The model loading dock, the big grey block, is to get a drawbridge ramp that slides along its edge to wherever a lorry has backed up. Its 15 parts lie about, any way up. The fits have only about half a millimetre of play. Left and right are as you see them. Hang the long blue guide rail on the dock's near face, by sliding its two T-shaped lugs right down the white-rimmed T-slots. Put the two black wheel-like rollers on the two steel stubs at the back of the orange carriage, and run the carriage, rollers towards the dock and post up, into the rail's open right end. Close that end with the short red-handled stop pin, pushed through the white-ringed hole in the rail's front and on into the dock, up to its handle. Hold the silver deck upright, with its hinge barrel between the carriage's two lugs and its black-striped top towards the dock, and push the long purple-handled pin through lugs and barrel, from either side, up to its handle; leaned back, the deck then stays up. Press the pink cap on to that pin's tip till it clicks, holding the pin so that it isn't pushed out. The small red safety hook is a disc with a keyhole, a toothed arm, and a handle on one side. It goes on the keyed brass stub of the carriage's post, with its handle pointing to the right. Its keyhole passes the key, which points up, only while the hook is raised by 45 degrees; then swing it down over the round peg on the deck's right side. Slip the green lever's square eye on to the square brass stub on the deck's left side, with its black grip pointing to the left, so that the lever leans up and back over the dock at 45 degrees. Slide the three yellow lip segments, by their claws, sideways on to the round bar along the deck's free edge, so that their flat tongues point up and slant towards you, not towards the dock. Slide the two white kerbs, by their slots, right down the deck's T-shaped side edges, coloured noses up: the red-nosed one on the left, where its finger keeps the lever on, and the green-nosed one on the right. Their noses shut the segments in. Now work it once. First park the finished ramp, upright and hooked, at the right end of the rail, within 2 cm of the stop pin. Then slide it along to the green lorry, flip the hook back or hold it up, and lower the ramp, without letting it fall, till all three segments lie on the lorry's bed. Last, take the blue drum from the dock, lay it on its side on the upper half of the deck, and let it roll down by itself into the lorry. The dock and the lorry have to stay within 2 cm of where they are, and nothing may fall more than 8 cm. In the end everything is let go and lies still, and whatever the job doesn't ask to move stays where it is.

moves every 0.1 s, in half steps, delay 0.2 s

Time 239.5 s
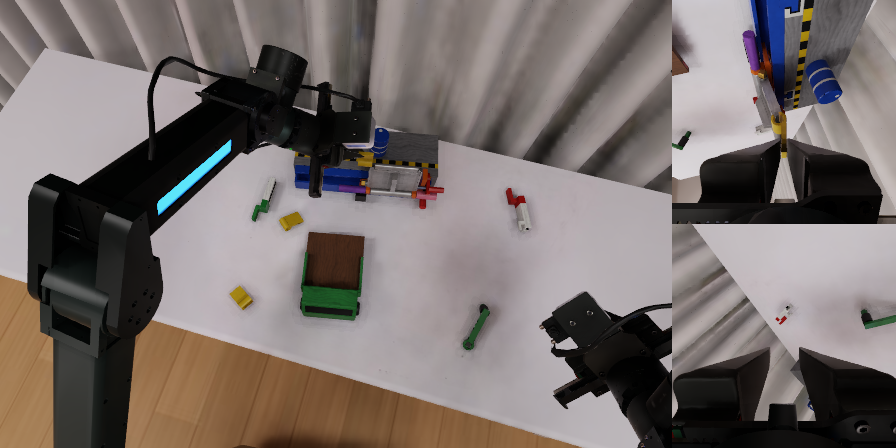C567 R586644280517571569431558457024 L513654346573567513509472596004

L510510498
L508508501
L508508501
L512508500
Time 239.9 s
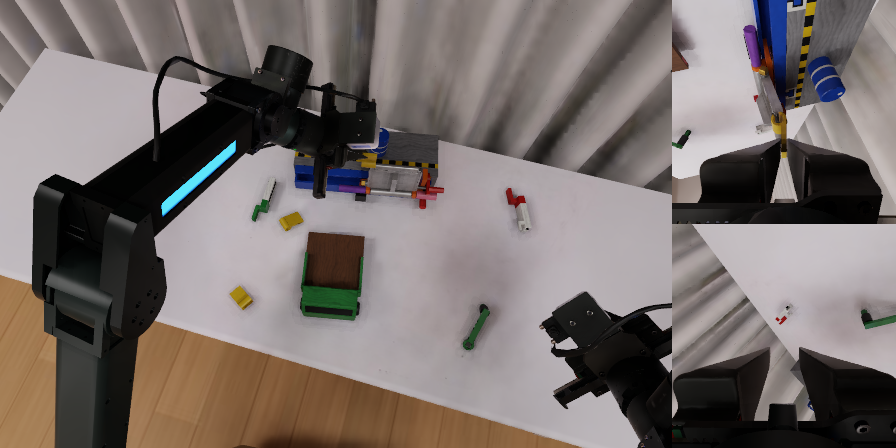C567 R586644280517571569431558457024 L515654345573567512509473596004

L516508499
L518508499
L520508496
L523510494
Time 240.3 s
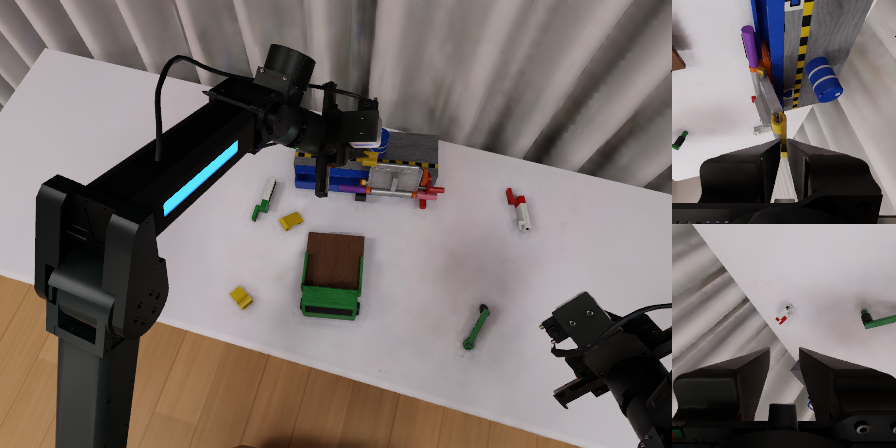C567 R586644280517571569431558457024 L515654346572568513508473596004

L527510491
L500500500500500500497
L500500500
hold
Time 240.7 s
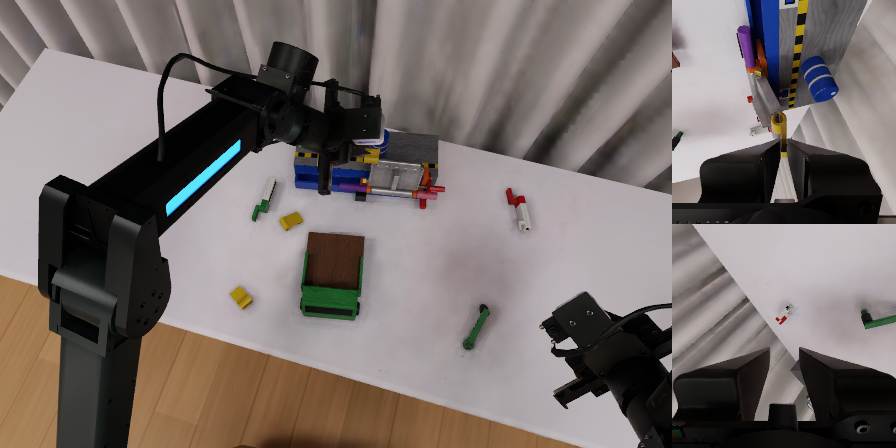C567 R586644280517571569431558457024 L516654347572568515507472596004

L504502499
L504500499
L504500499
L498500500
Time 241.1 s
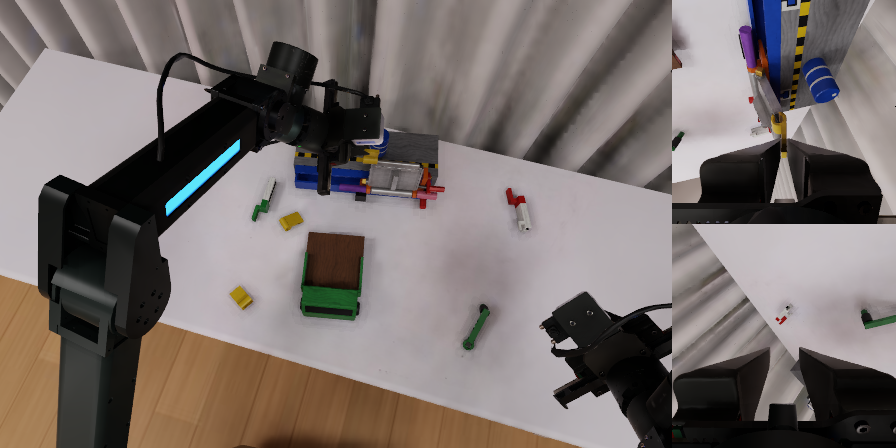C567 R586644280517571569431558457024 L515654347571568514507473596004

L492500501
L492500501
L490502500
L484504501
L486502503
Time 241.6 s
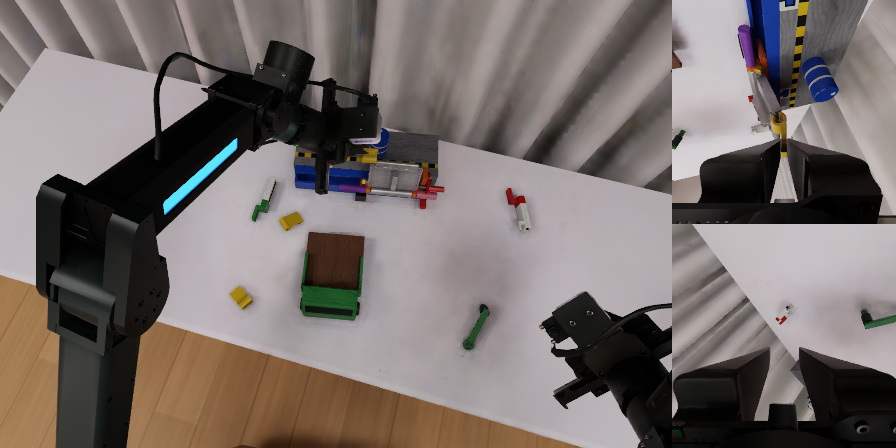C567 R586644280517571569431558457024 L515654347573568514507473596004

L492500501
L494500501
L496500501
L496500501
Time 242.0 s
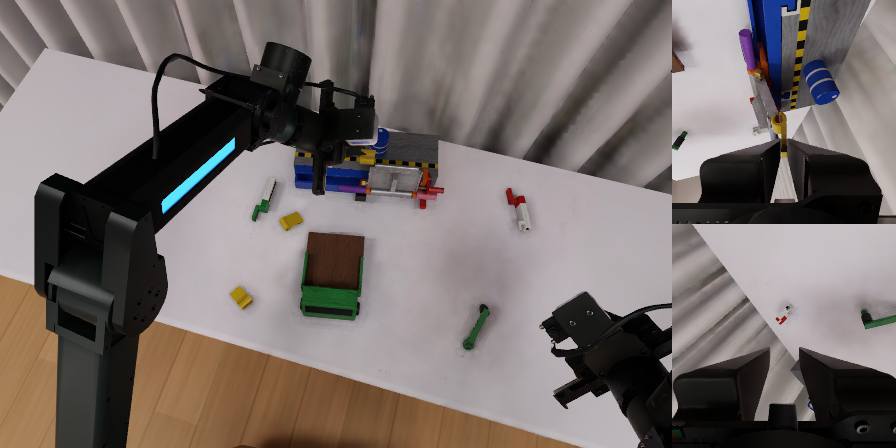C567 R586644280517571569431558457024 L514654347573567513508473596004

L496500499
L496498499
hold
hold
hold
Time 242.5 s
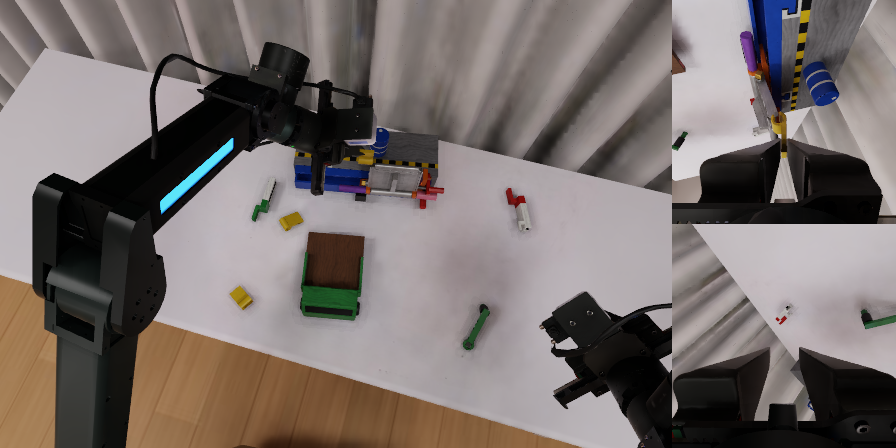C567 R586644280517571569431558457024 L513654347573568513507473596004

hold
hold
hold
L502504498
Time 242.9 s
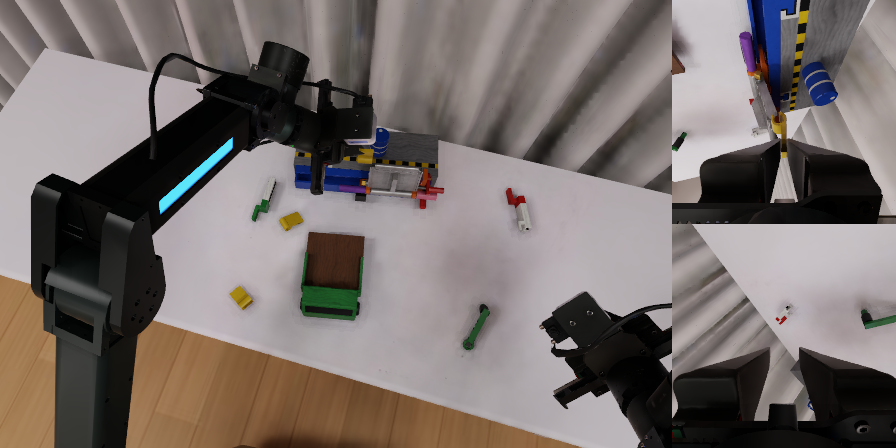C567 R586644280517571569431558457024 L513654347572568514507473596004

L503506495498502500497
L503508495
L505508493498504500497
L505508495
L505506495
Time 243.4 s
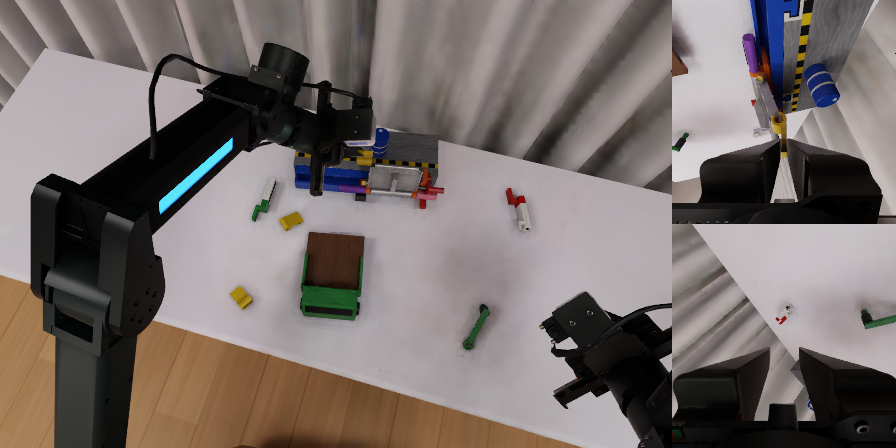C567 R586644280517571569431558457024 L513655347572568513508473596004

L508506497
L508506497
L506506497
L506506497
L504504499
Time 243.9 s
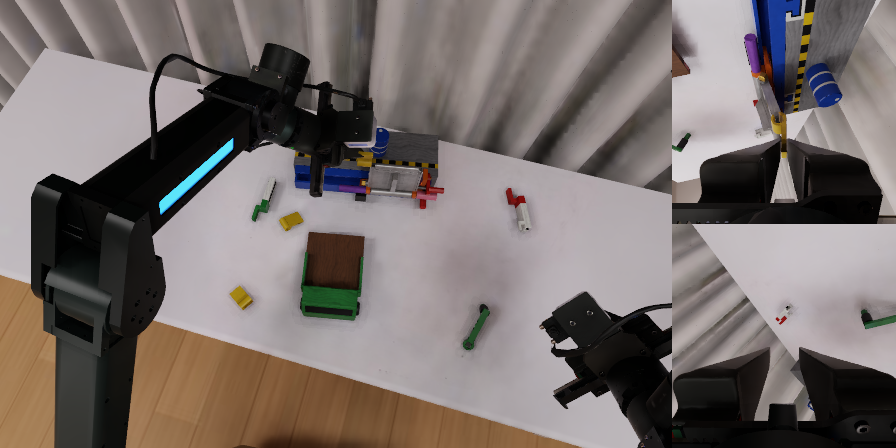C567 R586644280517571569431558457024 L513655346572569513508474596004

L504502499
hold
hold
hold
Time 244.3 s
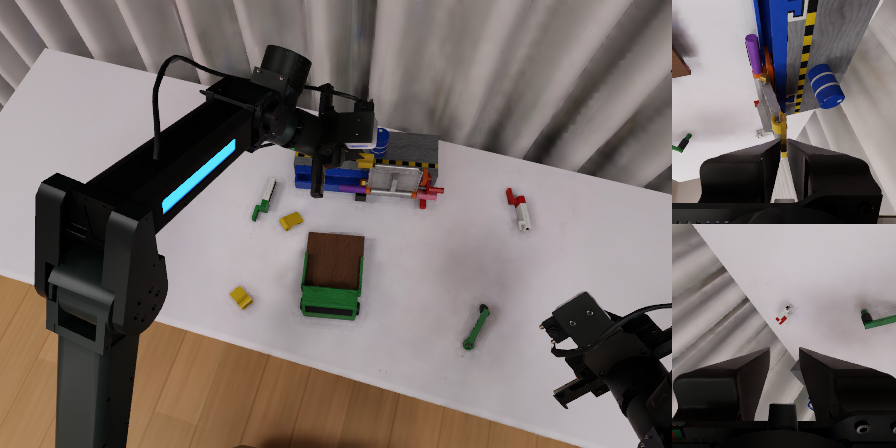C567 R586644280517571569431558457024 L513655346572569512509474596004

L500500500
L500498498
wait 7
L502498500
L506498499
L510498500502498500497
L510498500
L509500502
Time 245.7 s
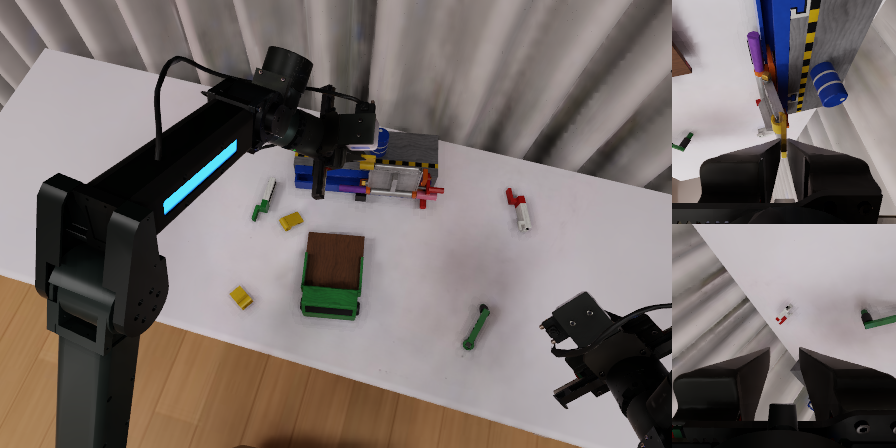C567 R586644280517571569431558457024 L514656345572568511509474596004

L507500503
L509500502
L509500504
L509500504
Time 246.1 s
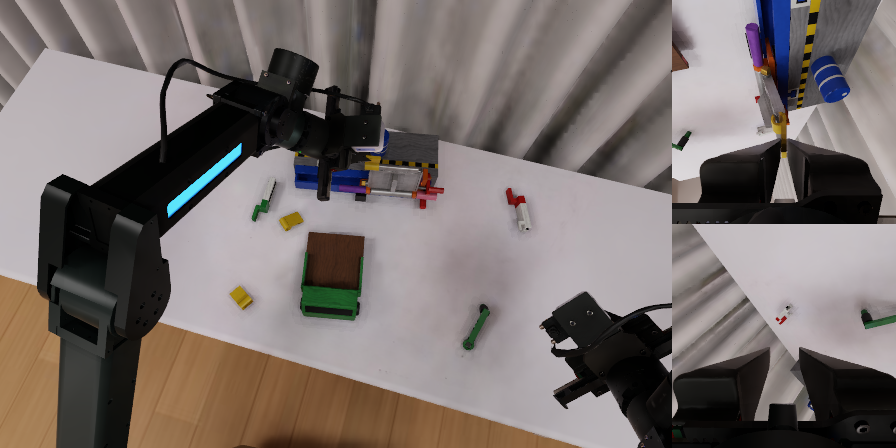C567 R586644280517571569431558457024 L516655345572568512509473596004

L509502504
L513504504
L517502503
L517502503
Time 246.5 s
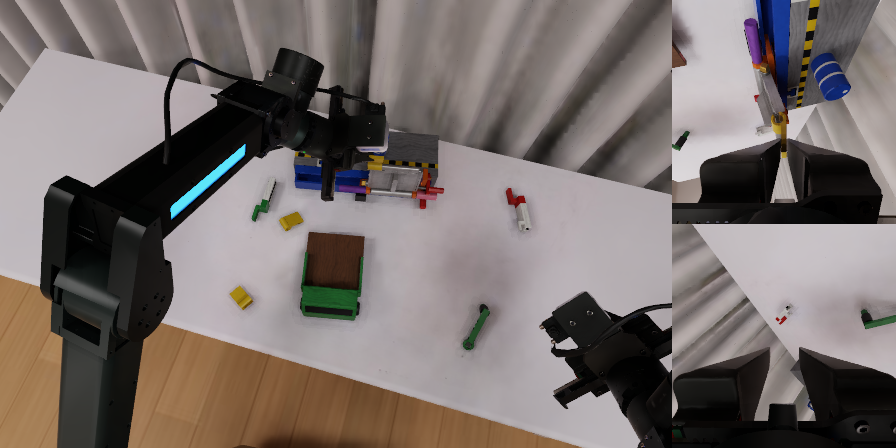C567 R586644280517571569431558457024 L518655345572568512509473596004

L517502503
L511502504
L507502505
L503502508
